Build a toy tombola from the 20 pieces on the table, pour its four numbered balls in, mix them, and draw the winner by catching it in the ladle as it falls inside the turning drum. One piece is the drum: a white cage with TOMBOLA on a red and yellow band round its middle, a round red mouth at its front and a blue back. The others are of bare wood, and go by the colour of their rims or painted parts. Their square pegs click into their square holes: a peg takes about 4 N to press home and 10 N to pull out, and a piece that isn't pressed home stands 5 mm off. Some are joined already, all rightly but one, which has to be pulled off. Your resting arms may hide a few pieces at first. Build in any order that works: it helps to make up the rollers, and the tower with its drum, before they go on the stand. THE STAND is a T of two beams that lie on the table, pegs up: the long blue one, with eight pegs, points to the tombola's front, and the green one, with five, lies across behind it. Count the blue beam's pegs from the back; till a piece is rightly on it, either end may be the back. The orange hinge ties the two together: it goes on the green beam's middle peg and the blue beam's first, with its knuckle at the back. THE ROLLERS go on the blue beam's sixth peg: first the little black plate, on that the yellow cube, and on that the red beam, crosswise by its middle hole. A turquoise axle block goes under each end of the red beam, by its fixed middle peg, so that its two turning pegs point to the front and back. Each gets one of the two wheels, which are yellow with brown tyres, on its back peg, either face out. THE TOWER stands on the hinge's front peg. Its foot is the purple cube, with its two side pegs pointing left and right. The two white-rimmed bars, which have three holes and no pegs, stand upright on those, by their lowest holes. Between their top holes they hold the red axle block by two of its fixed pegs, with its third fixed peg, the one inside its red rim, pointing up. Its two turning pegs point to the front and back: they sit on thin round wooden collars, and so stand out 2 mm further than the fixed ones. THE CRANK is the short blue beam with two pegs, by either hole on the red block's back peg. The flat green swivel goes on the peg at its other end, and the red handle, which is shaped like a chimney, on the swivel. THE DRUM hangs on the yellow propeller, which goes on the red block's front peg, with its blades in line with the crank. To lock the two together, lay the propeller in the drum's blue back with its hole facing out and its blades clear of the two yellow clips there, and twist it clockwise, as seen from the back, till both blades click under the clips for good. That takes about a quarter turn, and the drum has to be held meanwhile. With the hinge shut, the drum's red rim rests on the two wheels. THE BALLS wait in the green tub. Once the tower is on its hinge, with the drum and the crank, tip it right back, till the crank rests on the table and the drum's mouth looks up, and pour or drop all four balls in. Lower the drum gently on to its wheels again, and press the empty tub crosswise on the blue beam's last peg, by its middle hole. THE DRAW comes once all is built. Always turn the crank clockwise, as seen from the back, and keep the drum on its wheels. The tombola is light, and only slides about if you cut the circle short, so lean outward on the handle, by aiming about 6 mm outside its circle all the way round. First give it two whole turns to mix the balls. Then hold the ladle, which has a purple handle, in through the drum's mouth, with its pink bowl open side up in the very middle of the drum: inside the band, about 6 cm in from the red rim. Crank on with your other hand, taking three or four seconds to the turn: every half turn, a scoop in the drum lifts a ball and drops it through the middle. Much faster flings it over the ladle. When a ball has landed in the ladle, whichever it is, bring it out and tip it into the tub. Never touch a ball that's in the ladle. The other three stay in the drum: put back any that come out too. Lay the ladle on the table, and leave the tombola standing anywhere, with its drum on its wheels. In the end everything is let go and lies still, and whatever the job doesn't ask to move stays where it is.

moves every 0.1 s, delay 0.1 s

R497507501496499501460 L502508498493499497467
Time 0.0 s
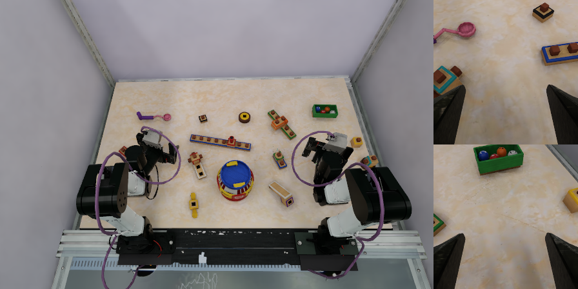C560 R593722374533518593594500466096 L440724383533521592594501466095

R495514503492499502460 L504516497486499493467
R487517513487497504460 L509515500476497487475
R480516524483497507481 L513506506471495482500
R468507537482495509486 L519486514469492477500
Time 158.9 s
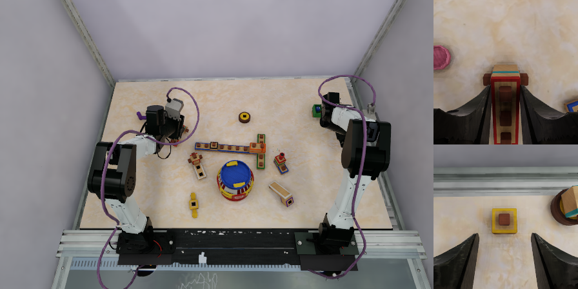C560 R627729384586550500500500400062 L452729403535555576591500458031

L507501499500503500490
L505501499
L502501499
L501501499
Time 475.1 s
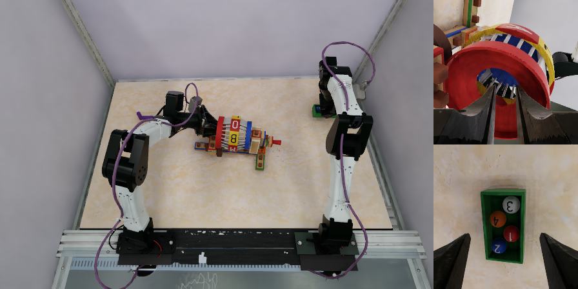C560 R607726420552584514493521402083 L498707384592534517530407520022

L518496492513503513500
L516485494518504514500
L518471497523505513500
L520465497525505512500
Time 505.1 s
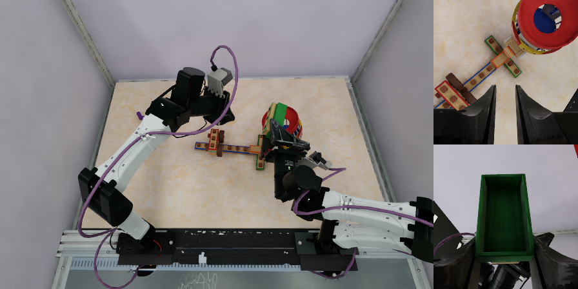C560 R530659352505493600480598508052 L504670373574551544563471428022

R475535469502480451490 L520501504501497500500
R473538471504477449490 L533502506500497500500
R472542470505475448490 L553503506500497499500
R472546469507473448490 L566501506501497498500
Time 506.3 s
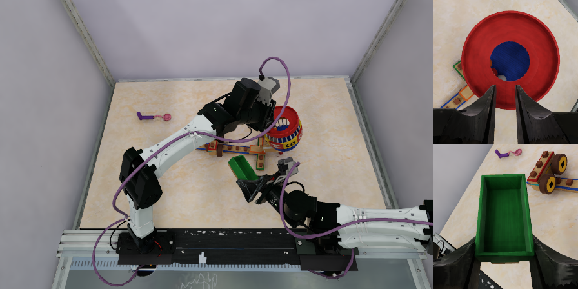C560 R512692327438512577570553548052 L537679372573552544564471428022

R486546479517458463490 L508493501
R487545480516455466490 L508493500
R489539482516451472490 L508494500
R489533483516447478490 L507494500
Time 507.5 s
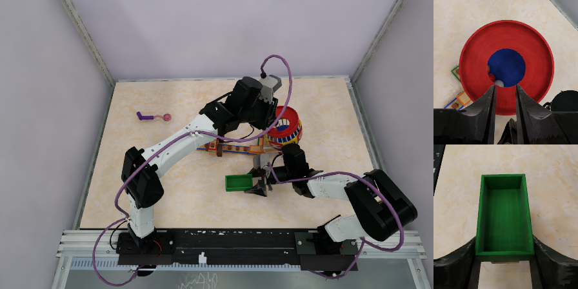C560 R514724336404528499500503600052 L539677373574550545563471428022

R478515506509496509490
R486517497504496505490
R496513497502498502490
R498508498501498501490
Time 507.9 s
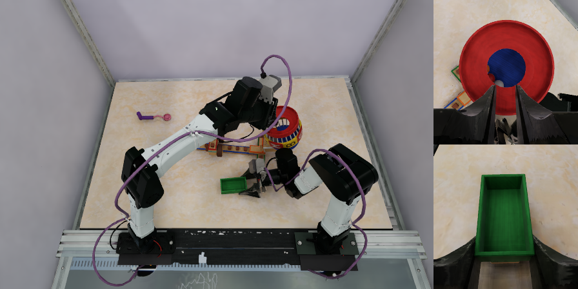C560 R509734337403522494494500600052 L539677373574550545563471428022

R499503499501498501490
R499502498500498501490
R499501498
R499500498
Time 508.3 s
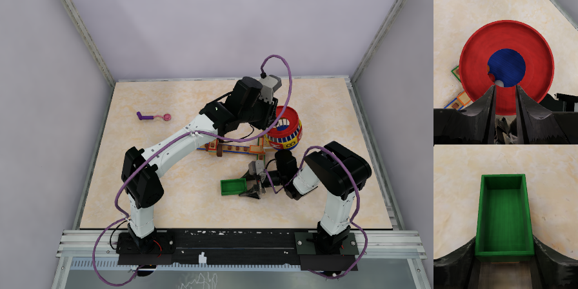C560 R509736337403522494494500600052 L539677373574550545563471428022

R499500498
R499499498
R499499497
R499500497
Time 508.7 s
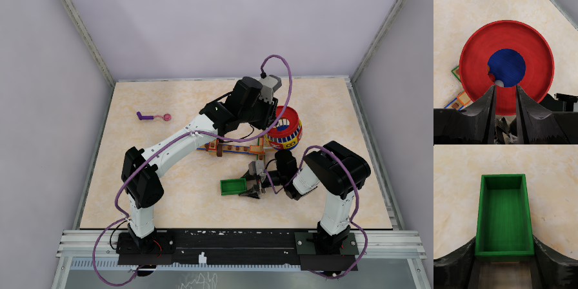C560 R509736337403522494494499600052 L539677373574550545563471428022

R499500498
R499499498
R500499498
R500499498
R500500498
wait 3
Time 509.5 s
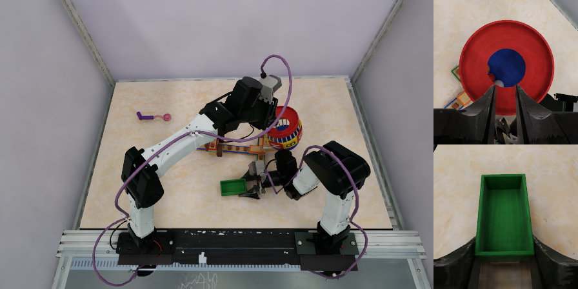C560 R509736336403521493492500600052 L539677373574550545563471428022

hold
hold
hold
R500499501501501500524 L503502501
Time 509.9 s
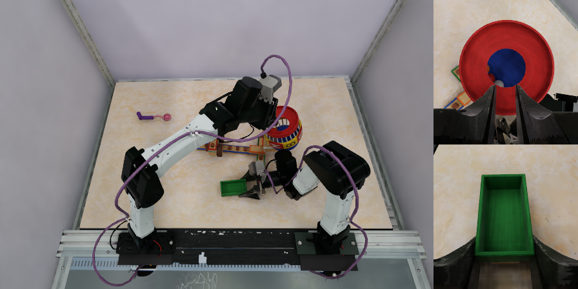C560 R509736336403521492492500600052 L539677373574550545563471428022

R500499501501500500524 L507505503501500499500
R500500501500500500521 L514510506
R500501500 L519513509
R504502498499499499500 L524518509500501498500
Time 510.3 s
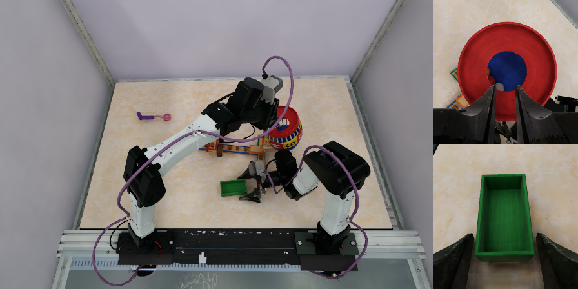C560 R509736336403522492492500600075 L541680374574550545563471428022

R507504496498498497500 L527520509500501497500
R516504493496497496500 L515513506496502493500
R524503491493497495500 L504504502492502490500
R538496490488502492500 L488495500488503487500
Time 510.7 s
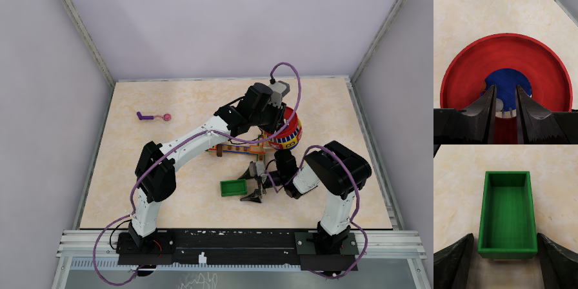C560 R512736335403523489489501599075 L548687376576549543561468428022

R547489489485505489500 L475497498484503487500
R550485491483516482500 L463496499482502487500
R550483493482525476500 L458494497482502487500
R546488491482533472500 L459496495482502487500
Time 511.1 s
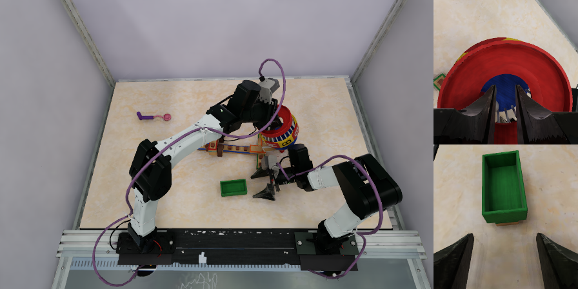C560 R523731336405530497500509600075 L543687378581545537557453432022

R546496492482539470500 L460498494482503487500
R548502496483543472500 L461500495483503487500
R552507499484545475500 L462501494483503486500
R554509504486545479500 L463503494484503486500
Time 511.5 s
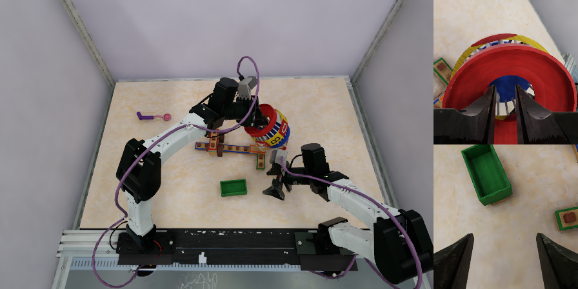C560 R534722336416549523532511594075 L532688380586541531551437441022

R556508509488545482500 L464503493484503486500
R558506515491545484500 L466504493484504486500
R560501521493545485500 L467504493485504485500
R560496524496543486500 L468505493485503485500
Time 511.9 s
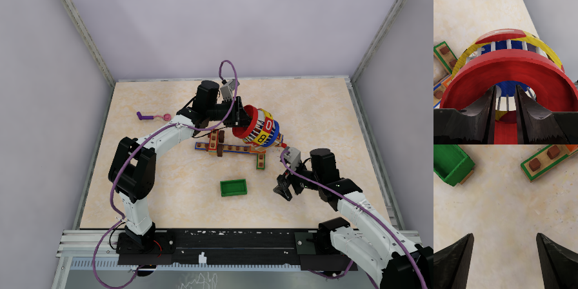C560 R547723338438564546566511575075 L522693381590536526544423453022

R560491525498542487500 L469505493486503485500
R553490520499536489500 L471506493487504485500
R545489516500530491500 L472506494487504484500
R531489512502520494500 L473513495486504485500
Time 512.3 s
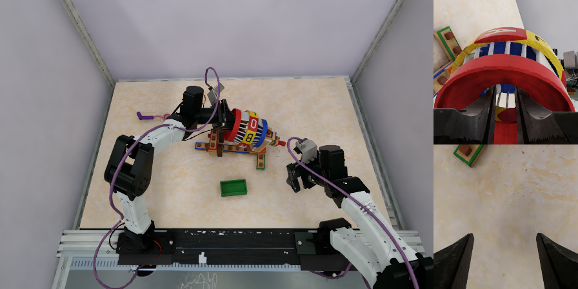C560 R562721343463571560588505548075 L513697382593528523535413465022

R520490510503513497500 L474521495485504486500
R513492507503509498500 L478525494486503489500
R509492506503507499500 L481524493487502492500
R508492506503506499500 L487516492491502495500
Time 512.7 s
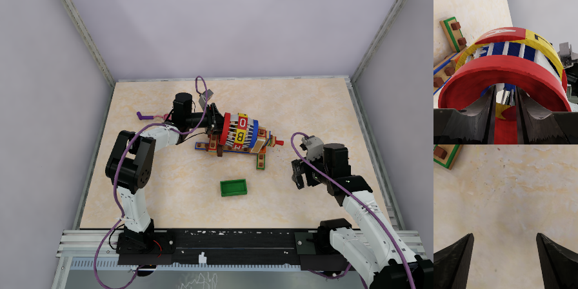C560 R566720344471573562592503539075 L505705383596521520525405480022

R508492507504506499500 L490510492494502496500
R507492507504506499500 L492507492495502497500
R507492507504506499500 L492508492496502498500
R506492506504505499500 L492508493495502498500
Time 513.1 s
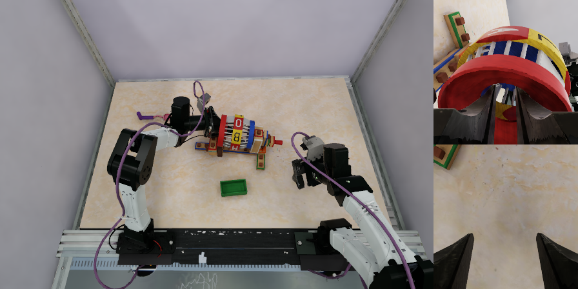C560 R567720345472573563592503538075 L505707383596519520522404482022

R504494506503503499500 L492508493496502499500
R503496504 L492508492495502499500
R501498503 L492508492496502499500
R500499502 L492508492496502499500
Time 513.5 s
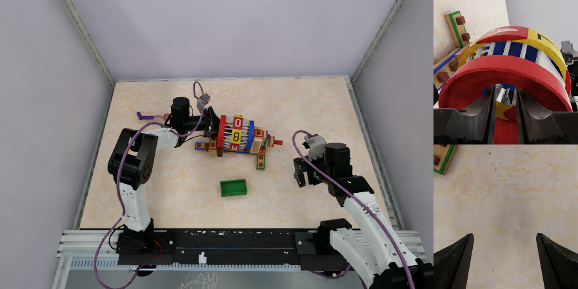C560 R568719346475571566594501535075 L504707383596518520522404483022

L492508492496502499500
L493508492496502499500
L493507492496502499500
L493507492496502500500
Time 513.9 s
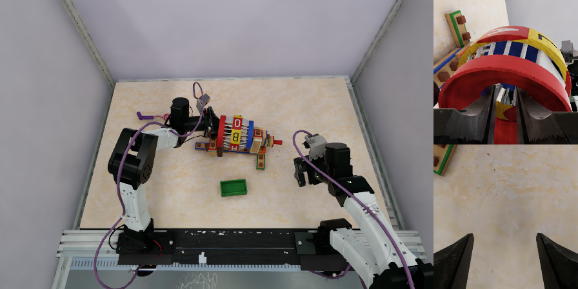C560 R568718346475571566594500534075 L504708383596518519521404483022

L494506493496502500500
L497503495
L499502497
L499502498
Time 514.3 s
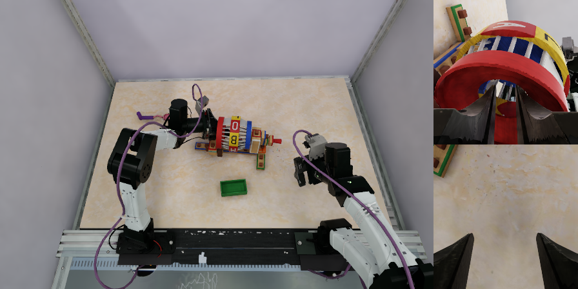C560 R568718346475571566594500534075 L503709382597518518520403485022

L499502498
L499503499
L499502499
hold
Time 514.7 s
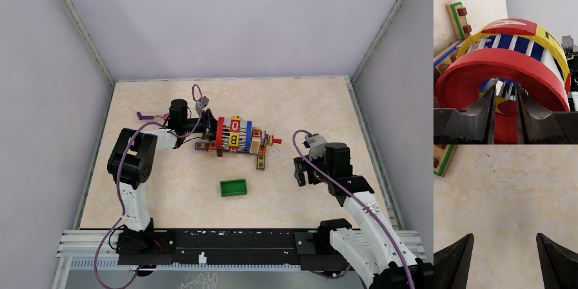C560 R568718346475571566594500534075 L502709381597518517520403486022

hold
hold
hold
hold
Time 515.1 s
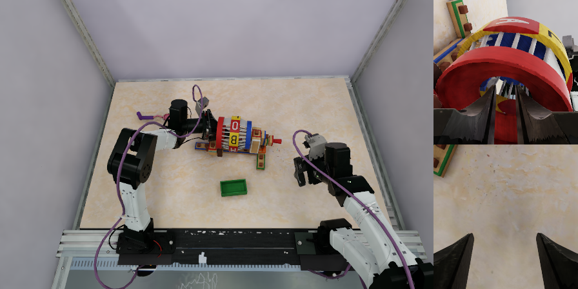C560 R568718346475571566594500534075 L502709381597518516521403487022

L497502498500501501500
L494504496499502501500
L484505494499504502500
L475504493498505502500
L456497495498505500500
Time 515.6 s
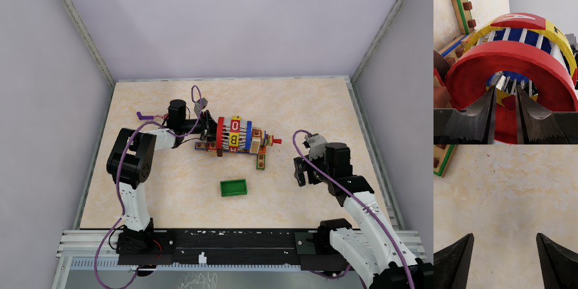C560 R568718346475571566594500534075 L499711381597520515522403488022

L442490496497504499500
L448476501500501498500
L461461506504500497500
L484457505508501498500
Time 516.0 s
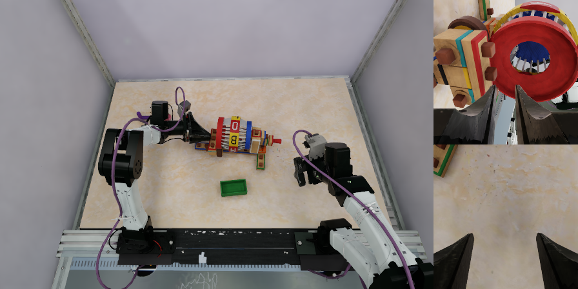C560 R568718346475571566594501535075 L482713382596522516523403496021

L497460505510502498500
L502470502508502499500
L502478501506502499500
L502480501505502499500
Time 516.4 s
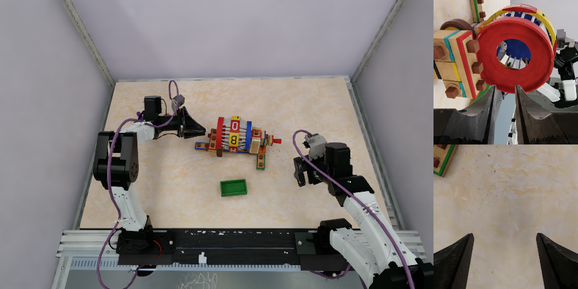C560 R568718346475571566594501535075 L480707383596521517522403492021

L502480502506502499500
L502479503506502499500
L502479503507502499500
L502481502506502499500
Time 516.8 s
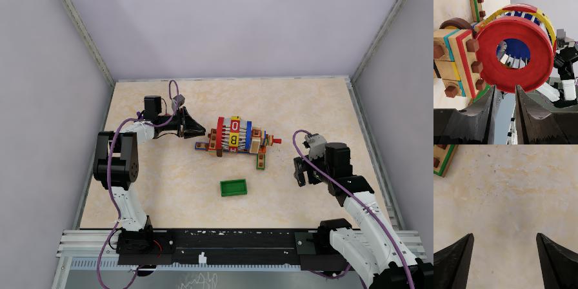C560 R568718346475571566594501535075 L480706384596521517522403491021

L502486500504501499500
L502494499
L502501499
L502503499
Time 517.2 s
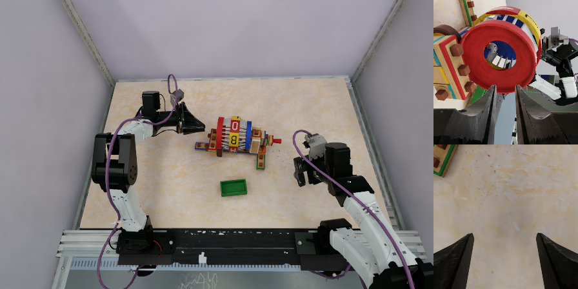C560 R568718346475571566594501535075 L480701384597519517521403486021

L502503499
L501503499
L501503500
L500503500
L500503500
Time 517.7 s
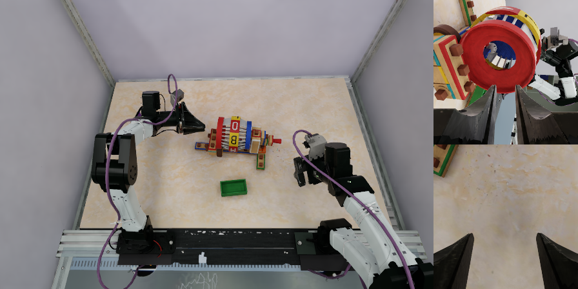C560 R568718346475571566594501535075 L480701384597519517521403487021

L500504500
L500504500
L500504499
L500504499
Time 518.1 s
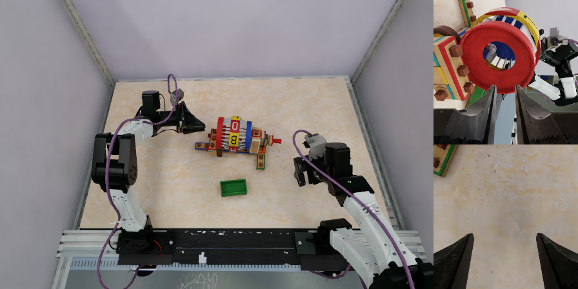C560 R568718346475571566594501535075 L480701384597519517521403487021

L500504499
L496505494499501502540
L492506489498502504540
L481501481499504507540
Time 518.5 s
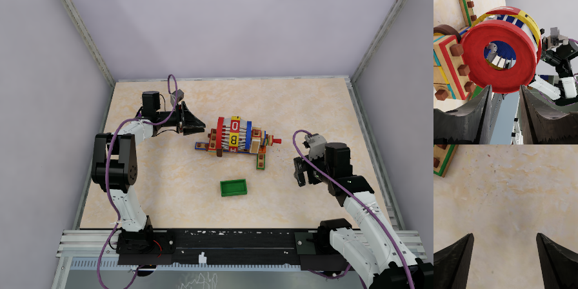C560 R568718346475571566594501535075 L480702383597520516522403487059

L471493476501505510523
L473484471511508516518
L479479464519512521508
L498486457524516526500
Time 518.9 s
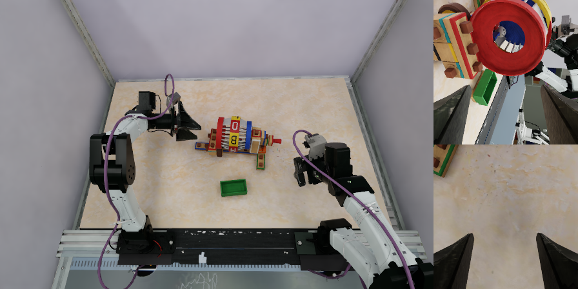C560 R568718346475571566594501535075 L473701377595530512531407482082

L509494457527518528500
L517505457528521529500
L518512458527522530500
L513519458527522530500
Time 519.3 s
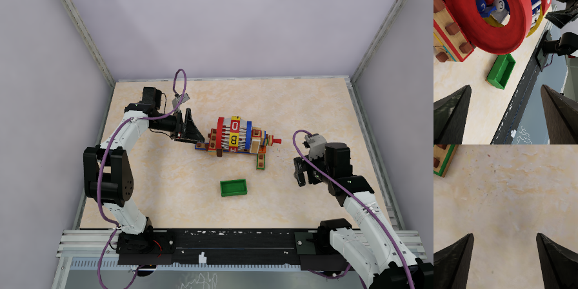C560 R568718346475571566594501535075 L478698367589546506543423454082

L508523458526522530500
L504524460528523530500
L501522464530523529500
L500521469531524528500
